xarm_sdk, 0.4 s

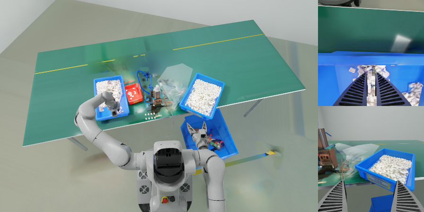R 332 -256 172, 92 1 -38, 2 -100 2, 119. L 552 401 35, 23 7 -97, -21 98 2, 19. Camera -187 48 1417, 48 -2 -87, -5 -100 -1
right.set_servo_cartesian([332.4, -255.8, 172.3, 177.2, -67.6, 3.7])
right.set_gripper_position(844)
left.set_servo_cartesian([552.2, 401.0, 34.6, 178.6, 14.0, -168.0])
left.set_gripper_position(137)

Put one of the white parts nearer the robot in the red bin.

left.set_servo_cartesian([543.3, 394.6, 88.3, 178.5, 12.0, -168.9])
left.set_gripper_position(144)
